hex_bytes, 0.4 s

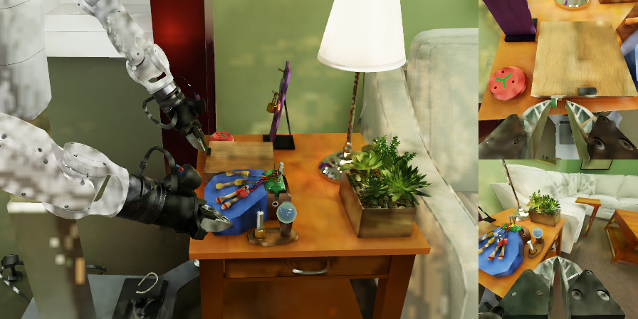R -28 530 696, 78 53 33, 39 0 -92, 7. L -110 637 1225, 50 87 -2, -4 0 -100, 25. Camera 681, 0 49 87, 100 0 0

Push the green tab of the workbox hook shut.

800800800800800800EFE7FA7FC7F6800800800C74
